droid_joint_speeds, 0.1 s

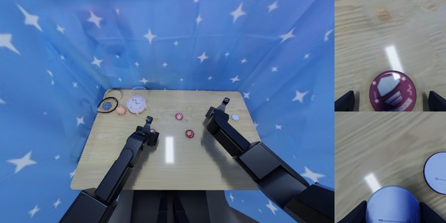R joints -11 20 35 -89 -33 -67 44, 523 -274 36, 48 -33 -81, -57 -82 0, 48. L joints -12 -12 -23 103 6 5 -51, 417 115 33, 54 -19 -82, -34 -94 -1, 71. Torso joints 32. Base. Camera 218 27 613, 50 -1 -87, -1 -100 1

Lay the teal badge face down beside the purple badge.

[0.00, -0.05, -0.08, 0.15, -0.06, 0.10, -0.12, 0.95, 0.04, 0.02, 0.00, -0.16, 0.00, -0.02, 0.10, 0.28, 0.000, 0.000, 0.000, 0.00]
